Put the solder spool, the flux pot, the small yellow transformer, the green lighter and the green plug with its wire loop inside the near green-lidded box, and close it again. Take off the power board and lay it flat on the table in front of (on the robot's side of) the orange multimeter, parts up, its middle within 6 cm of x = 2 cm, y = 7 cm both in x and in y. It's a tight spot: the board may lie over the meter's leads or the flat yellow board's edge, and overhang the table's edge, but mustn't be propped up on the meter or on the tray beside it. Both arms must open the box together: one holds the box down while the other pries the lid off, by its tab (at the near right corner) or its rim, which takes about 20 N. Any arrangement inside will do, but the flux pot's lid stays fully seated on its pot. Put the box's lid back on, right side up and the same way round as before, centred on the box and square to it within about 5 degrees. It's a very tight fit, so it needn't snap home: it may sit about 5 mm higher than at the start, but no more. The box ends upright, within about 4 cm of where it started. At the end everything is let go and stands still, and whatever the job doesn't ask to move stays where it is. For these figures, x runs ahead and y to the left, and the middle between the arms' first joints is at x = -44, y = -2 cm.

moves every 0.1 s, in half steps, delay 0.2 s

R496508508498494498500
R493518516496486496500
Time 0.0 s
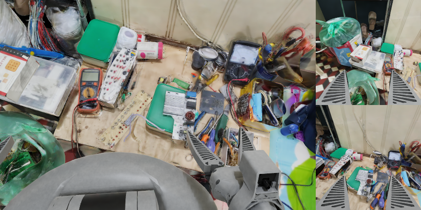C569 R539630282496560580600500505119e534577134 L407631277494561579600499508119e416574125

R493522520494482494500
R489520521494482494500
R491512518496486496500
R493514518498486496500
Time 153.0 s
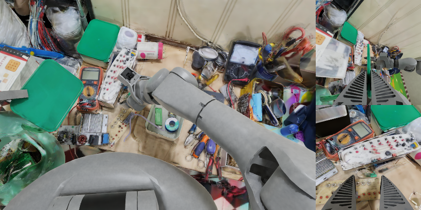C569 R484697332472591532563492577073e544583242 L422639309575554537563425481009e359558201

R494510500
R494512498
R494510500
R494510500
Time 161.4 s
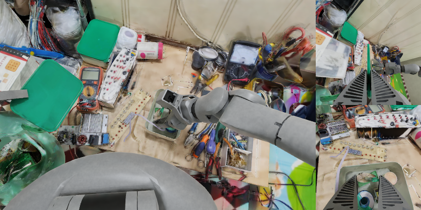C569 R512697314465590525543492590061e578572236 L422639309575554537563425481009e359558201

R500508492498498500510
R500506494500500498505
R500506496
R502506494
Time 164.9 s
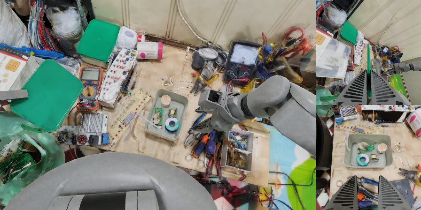C569 R543685305469594513533497594060e584578218 L422639309575554537563425481009e359558201

R500504494
R500504494
R500504494
R500504494
R500504496
hold
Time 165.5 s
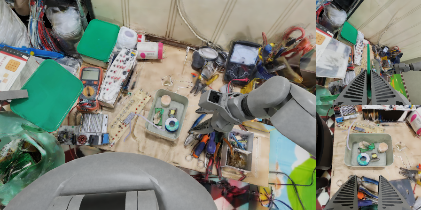C569 R543686305469594513533498594060e584578218 L422639309575554537563425481009e359558201

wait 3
L508506502e502504502
L528522510502500502492e508512508
L559542519506502502492e515524517
L595554527510502503492e523534525
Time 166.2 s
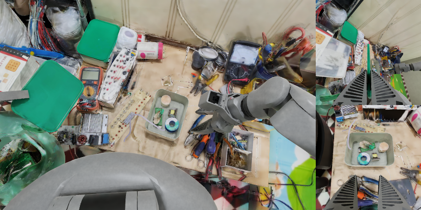C569 R543686304469594513533498594060e584579218 L423640309575555537564425481009e360559202

L622558535512502503492e530542532
L646554536512500501492e540546536
L666546537514498501492e546550541
L679538530514496499492e554548543
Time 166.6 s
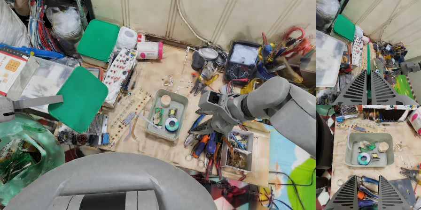C569 R543686304469594513533498594060e584579218 L439652311574556538566428477009e364564206

L685524520512496497492e558546543
L680512510510494497492e562542542
L672500500506492496492e562538540
L655496489504492496492e558532535
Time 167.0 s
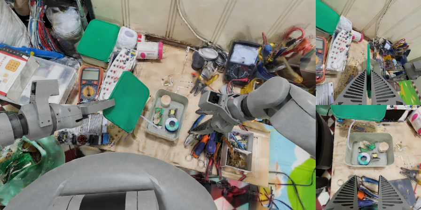C569 R543686304469594513533498594060e584579218 L478665314572554543567431473009e375575214

L633490481502492496492e552524531
L605490480502494496492e545518525
L575488484500494498492e533512518
L544490492e521506511
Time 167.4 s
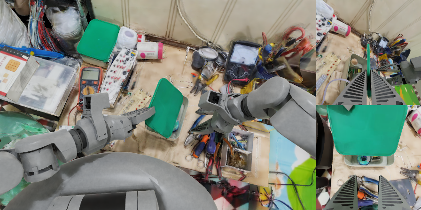C569 R543686304469594513533498594060e584579218 L507667309571553547568431476009e386581221

L520488501e508502504
L506494504
L502496504
hold
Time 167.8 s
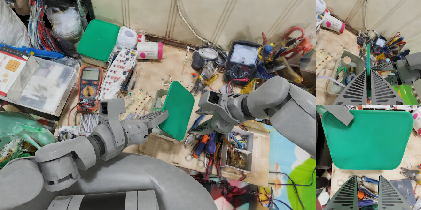C569 R543686304469594513533498594060e584579218 L514666307570552548568430477009e390582223

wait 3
R500500502 L500510506
R500502504 L501520510
R500502504 L504520508
R500502506 L504522504
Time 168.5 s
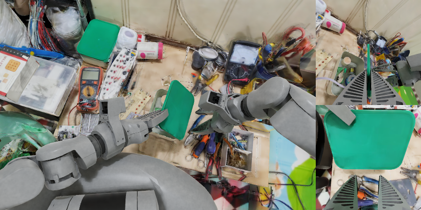C569 R544687304469594512533498594060e584579218 L514667308570552549568430478009e391583223

R500504506 L502526502
R500502506 L500518500
R500500506 L500514498
R500502506 L502516498
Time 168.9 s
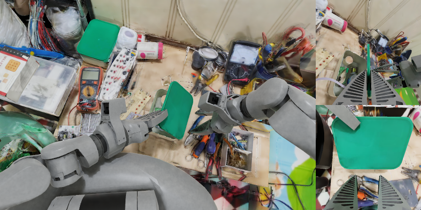C569 R544688304469594512533499595060e583579218 L515672309570552549568430478009e394584224

R500504506 L500518498
R500504508 L496512500
R497504510 L494506500
R495504510 L494504502
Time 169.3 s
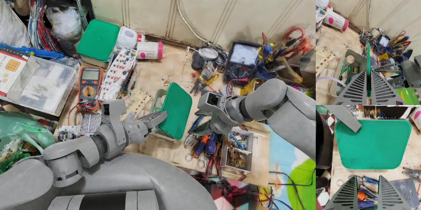C569 R543689304469594512533499595060e583580218 L514675309570552549568430478009e395584224

R493504510 L490504501
R491504510 L490502501
R489504509502504500500 L488502503500504498492
R487504509 L488504505498504496492
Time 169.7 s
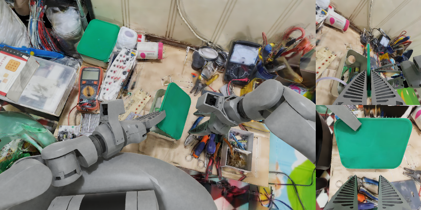C569 R542690304469594512533499595060e582580219 L513675309570552549568430478009e395584224

R492504504 L490506503
R492502504500504500500 L492506500498504498492
R494504504 L490506499498504496492
R490504503502504500500 L488506501
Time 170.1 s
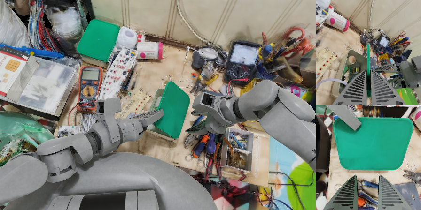C569 R540691305469594513534498594060e580581219 L512675310572551547566428477009e394583225

R492504504 L488506501498504496492
R492502502500504500500 L490506501496504496492
R494500506 L490508503496502496492
R494500506500506500500 L492506502
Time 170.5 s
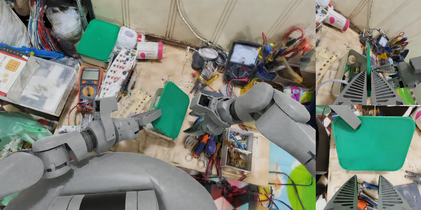C569 R539692304470594514535498594060e580582218 L510676311575549545563426476009e394582226

R498498506 L494504500
R496498506 L494504500498504498492
R494498506 L492506500498504496492
R494500506 L492508502498502496492
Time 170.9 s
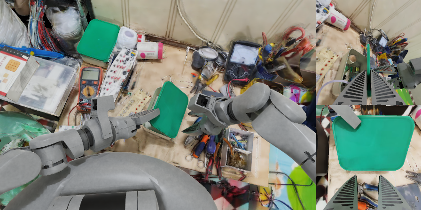C569 R537693305470594514537498593060e579583219 L509676312576547544561424476009e394582227

R496500506502504500500 L494508500496502496492
R496500506 L494508500496504496492
R492500504500504502500 L494506498496504496492
R492498506500506502500 L494506498
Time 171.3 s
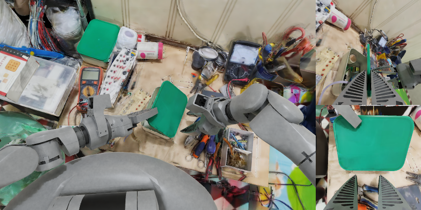C569 R536693305470594515538497593060e578583218 L507677313578545542558422476009e395581228

R498498506 L498506496
R500498504 L500504496
R500498504 L500504494
R500496504 L500504494
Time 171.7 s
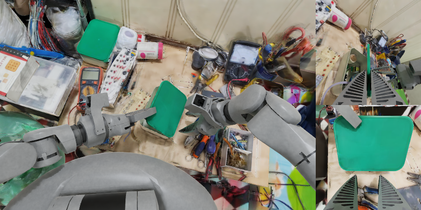C569 R535694305470594515539498592060e578584218 L506678313579545541557421477009e396581229

R500496504 L500504494
L500504494
L500502496
hold
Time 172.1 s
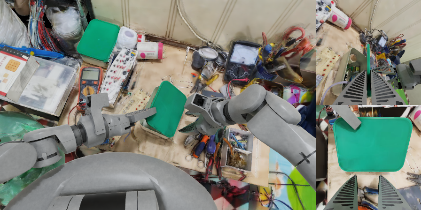C569 R535693305470594515540498592060e578584218 L506678313579545541556421477009e396581229

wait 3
R498500506 L498506500500500498514
R493500510 L494510502
R491498510 L492514506
R492498506 L494512508502500500493
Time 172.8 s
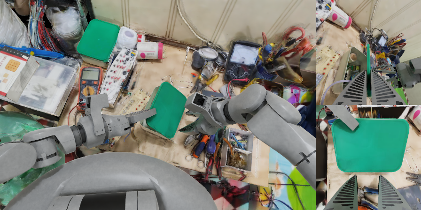C569 R535693305470594515540498591060e578584218 L506678312580544541556420477009e396581230

R494500502 L494514508502500500493
R494500502 L494514508
R494498502 L494514508
R496498502 L496512508
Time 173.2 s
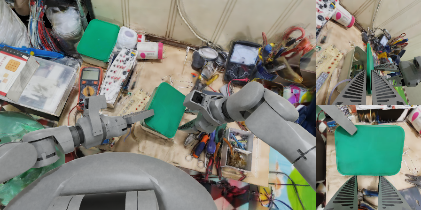C569 R534693307470594516541498591060e577584219 L504682312580544540556420477012e398581231

L498512506
R496500500 L498510506
R496500500 L498510506502502500506
R496498500 L500510504502502500505
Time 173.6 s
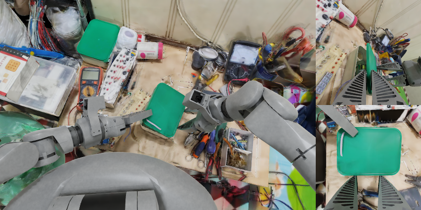C569 R533692307470594516541498591060e576584220 L503685313580544540556420478013e401582232

L502504504502500502511
R498498500 L504500502502500500508
L502498502502500500510
L500498502502500500506
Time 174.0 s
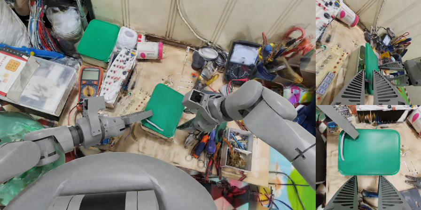C569 R533692307470594516541498591060e576584220 L502687314580544540556420477022e404582233

L498496504502500500506
L494498506
L492496506
L490498507
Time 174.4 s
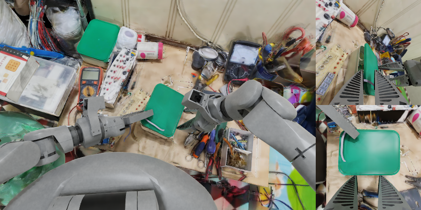C569 R533692307470594516540498591060e576584220 L502687314580544540556420477031e404582233

L490498507
L490498505
L492498506
L490500505
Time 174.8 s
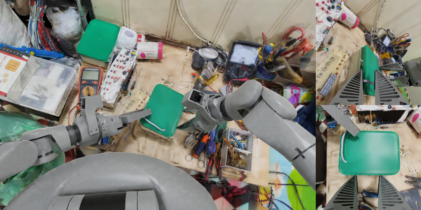C569 R533692307470594516540498591060e576584220 L500687315580544541556420477032e403581233

L490500505
L492500506
L490500505
L490500505
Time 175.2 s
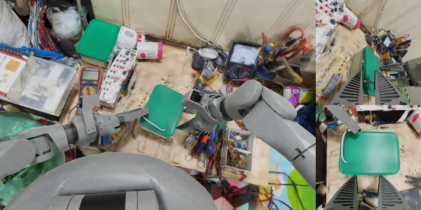C569 R533692307470594516540498591060e576584220 L498687315580544541556420477032e403581234

R504486498 L479476509
R508470496 L471452514
R504472498 L471452514
R498482498 L480466507
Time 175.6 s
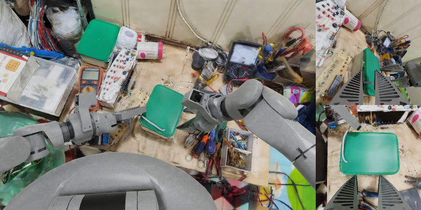C569 R533690307470594516540498592060e577583220 L495684317580544540556420476032e400580234

R492486500 L486472503
R492484504 L488472503
R492484506 L488474503
R492482508 L488472503
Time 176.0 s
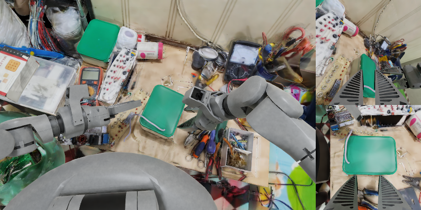C569 R532687307470594515540498592060e579582220 L492676319580544540556421476032e392577232

R492482508 L488472503
R494482508 L490474503
R487488509 L490476503
R483492511 L490474503
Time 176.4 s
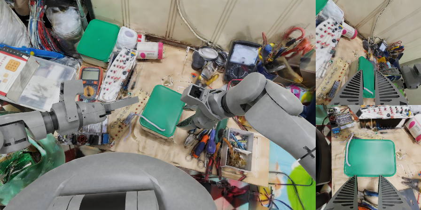C569 R531684307470594515540498592060e579582220 L490672319580544541556420476032e388575231

R477496511 L490472505
R479498509 L490470505
R481500509 L490470505
R483500509 L490472505
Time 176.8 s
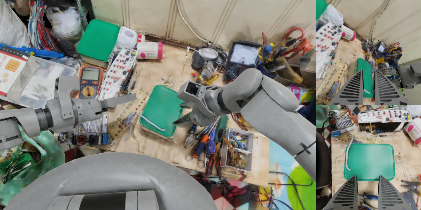C569 R528683309470594515540498592060e577582222 L488666320580544540556420476032e383572230

R483500509 L490476505
R485498509 L490476505
R488498507 L492478506
R494500504 L496486504
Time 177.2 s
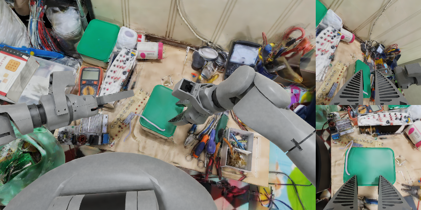C569 R524682311470594515540498592060e575583224 L486661321580544540556420476032e380570229

R492500504 L498494502
R490500505
R486500507
R488500507
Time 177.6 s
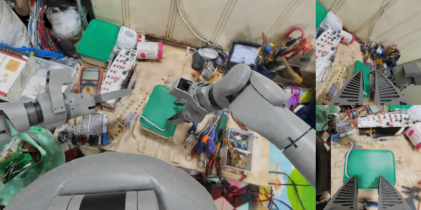C569 R522682311470594515540498592060e574583225 L485660321580544540556421476032e379569229

R490500505
R492500506
R492500506
R492500506
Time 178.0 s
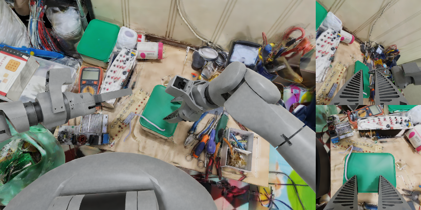C569 R520682312470594515540498592060e572584226 L485659321580544540556420476032e379569229

R492500506
R492500504
R492500506
R494500506
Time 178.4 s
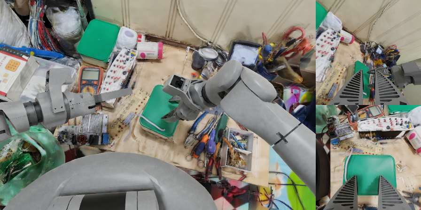C569 R518682313470594515540498592060e571584227 L485659321580544540556420476032e379569229

R494500506
R494500504
R492500506
R494500506
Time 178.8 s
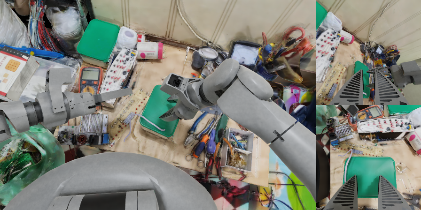C569 R517682314470594515540498592060e570584227 L485659321580544540556420476032e379569229

R496500504
hold
hold
hold
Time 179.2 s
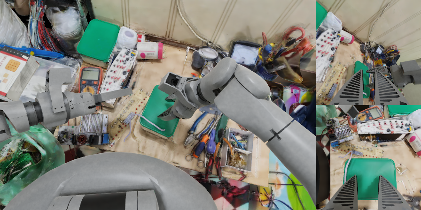C569 R515682314470594515540498592060e569584228 L485659321580544540556420476032e379569229

R498508506
R493512510
R489512511
R489510511
R489512511
R492510508
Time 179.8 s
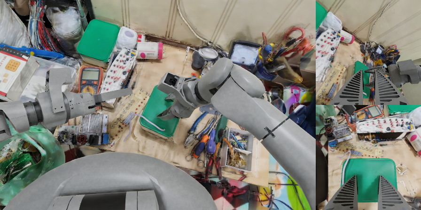C569 R515684315470594515541498591060e567585229 L485659321580544540556420476032e379569229

R496506504
R498506502
R498506502
R496508500
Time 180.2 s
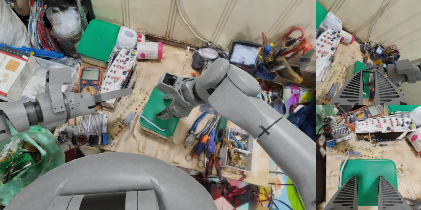C569 R514686316470594515541498591060e565585230 L485659321580544540556420476032e379569229

R496506502
R496508500
R498508500
R498508500
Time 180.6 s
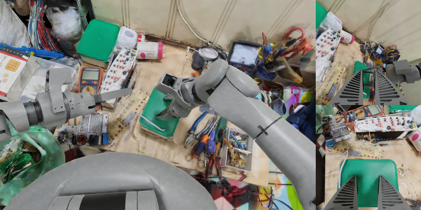C569 R514687316470594515541498591060e565585230 L485659321580544540556420476032e379569229

R498508500
R500500500
hold
hold
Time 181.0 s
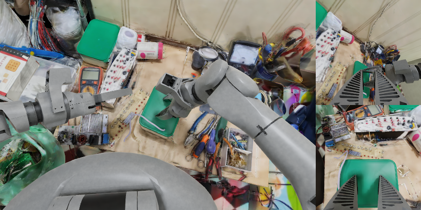C569 R514688317470594515541498591060e564585230 L485659321580544540556420476032e379569229

hold
R502488498
R502476498
R500468498
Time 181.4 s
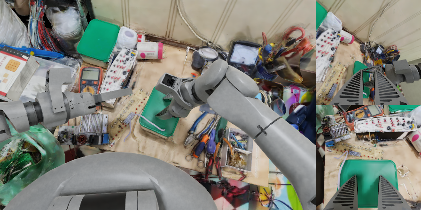C569 R514687317470594516540498591060e565585230 L485659321580544540556420476032e379569229

R500462500
R498474502
R498488504
R498494502
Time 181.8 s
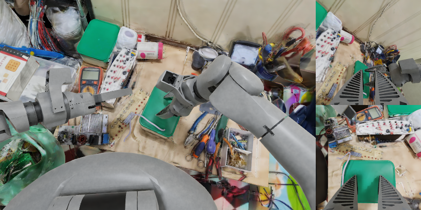C569 R514682316471594516540497592060e567584230 L485659321580544540556420476032e379569229

R498496500
R498496500
R496496500
R498498500
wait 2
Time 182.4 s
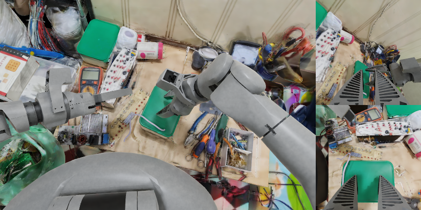C569 R514681317470594516540498591060e567584230 L485659321580544540556420476032e379569229

R502500508498500502500
R503500516
R501500522496500502500
R499502520
R501498524498498502500
R501500522496498502500
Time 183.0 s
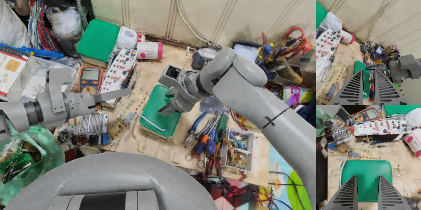C569 R515682319469594513541501591060e565583233 L485659321580544540556420476032e379569229

R503500522
R499498518
R499506514500498500500
R501514512498498500500
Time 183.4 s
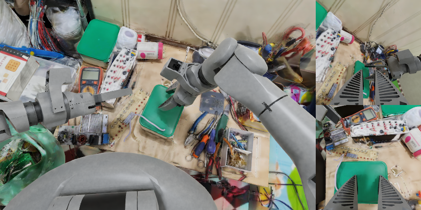C569 R516682323468594511541504591060e562581238 L485659321580544540556420476032e379569229

R501516514
R499512512498498500500
R500510506
R500506504
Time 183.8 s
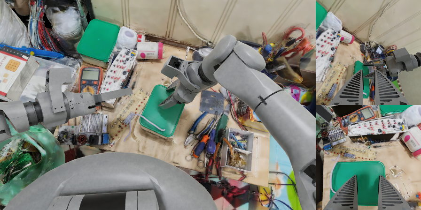C569 R516684325468594509541505591060e559581241 L485659321580544540556420476032e379569229

R500508502
R500508502
R500508502
R500508502
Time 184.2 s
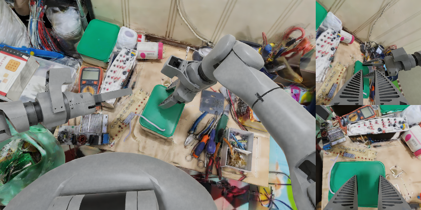C569 R516685325467594508541506591060e557580242 L485659321580544540556420476032e379569229

R500508502
R500508502
R502508502
R502508502
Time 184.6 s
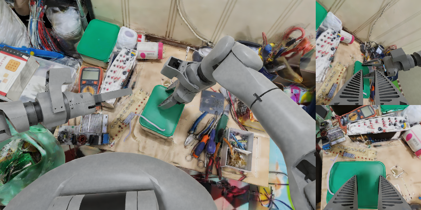C569 R516686325467594508541506591060e556580242 L485659321580544540556420476032e379569229

R502508502
R502510502
R502510502
R502510500
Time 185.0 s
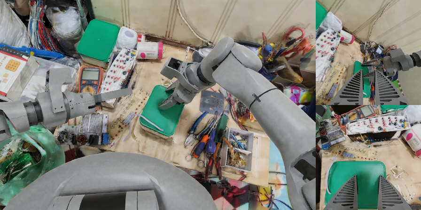C569 R516687325467594508541506591060e555580242 L485659321580544540556420476032e379569229

R502512498
R502514498
R504512498
R500500500500500500500
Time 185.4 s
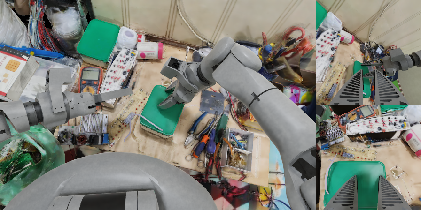C569 R516687326467594509541506591060e555580243 L485659321580544540556420476032e379569229

R500500500
R500496498
R498494500
hold
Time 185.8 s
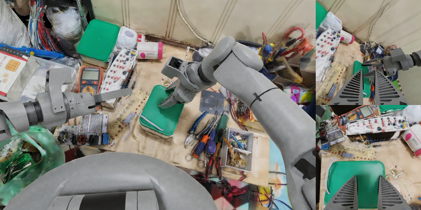C569 R516687326466594509541506591060e555580243 L485659321580544540556420476032e379569229

hold
hold
R500496492
R501492486502500498500
R501492480
